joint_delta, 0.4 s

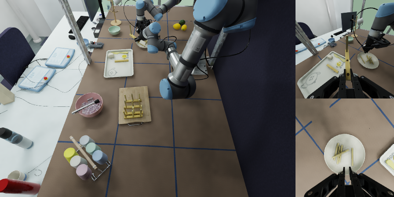R joints 46 -71 100 -85 119 -88, 493 -331 93, 1 0 -100, 62 78 0, 17. L joints -30 -127 -100 -130 -90 -26, 495 -24 248, 47 -57 -67, -77 -63 0, 18. Camera 357 1109 1015, 3 -57 -82, -100 -4 -1

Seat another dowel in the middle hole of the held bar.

R439537443542455555499 L503505507476504503482
